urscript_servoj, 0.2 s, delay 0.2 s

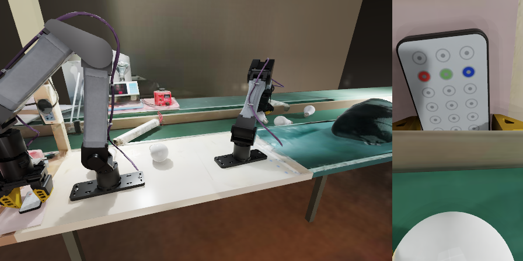R joints -47 140 108 -24 -9 -38, 427 -646 13, 50 -30 -81, -18 -95 25, 89. L joints 93 79 37 -49 0 91, -11 417 14, 0 -1 -100, 4 -100 1, 43. Camera -526 150 366, 87 -33 -37, -35 -94 0
servoj([-0.8188, 2.4377, 1.8891, -0.4189, -0.1538, -0.6576]) # right
rq_move(11) # right
servoj([1.6223, 1.3754, 0.6431, -0.8504, -0.0044, 1.5825]) # left
rq_move(136) # left

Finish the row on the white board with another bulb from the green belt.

servoj([-0.8155, 2.4367, 1.8800, -0.4196, -0.1448, -0.6521]) # right
rq_move(25) # right
servoj([1.6235, 1.3734, 0.6380, -0.8423, -0.0021, 1.5867]) # left
rq_move(79) # left
